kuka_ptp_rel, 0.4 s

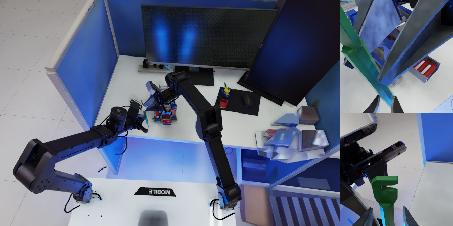R joints 27 141 133 -77 -74 -70, 361 71 185, -42 86 -30, 90 35 -28, 27. L joints -32 78 37 13 5 3, 338 82 148, 70 -52 -49, -59 -81 0, 11. Camera -171 -44 946, 56 0 -83, 4 -100 3

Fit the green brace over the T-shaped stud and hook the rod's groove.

R: PTP_REL {A1 0.76, A2 -1.35, A3 -2.98, A4 4.45, A5 0.06, A6 2.98}
R: GRIP(23.6)
L: GRIP(0.0)
